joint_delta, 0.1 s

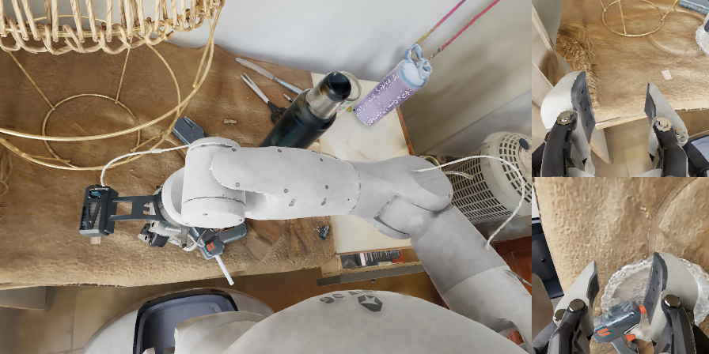R joints -24 -89 0 -90 -23 6 77, 295 164 82, 4 30 -95, 99 -10 1, 40. L joints 165 -87 -132 -128 65 -45 15, 184 384 172, 93 -25 -27, -26 -97 2, 45. Camera 148 195 705, 33 -38 -86, -13 -92 36

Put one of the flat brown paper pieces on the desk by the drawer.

R493407469616506493465499 L500500500500500500500499
